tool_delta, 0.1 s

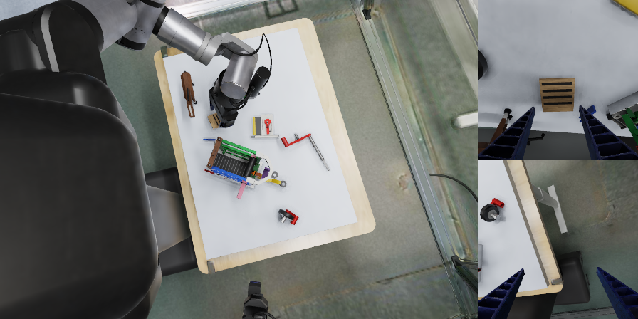R 47 843 -238, 20 96 20, -4 21 -98, 103. L -74 962 304, -23 97 -11, 43 0 -90, 63. Camera 995, 0 99 17, 100 0 0

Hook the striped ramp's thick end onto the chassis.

R500500500500500500501 L501501507500500500501
